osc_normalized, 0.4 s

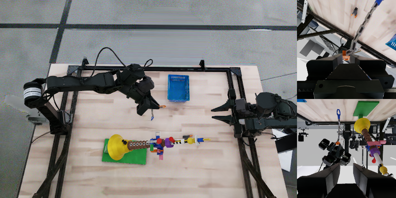R 4 -236 252, 1 97 -24, -100 1 1, 24. L 49 -5 220, -28 -80 -53, 85 6 -53, 13. Camera -296 25 1045, 42 0 -91, 1 -100 0

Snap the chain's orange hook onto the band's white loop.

[0.000, 0.000, 0.000, 0.000, 0.000, 0.000, 0.38, -0.118, 0.005, -0.011, 0.000, 0.270, 0.009, 1.00]
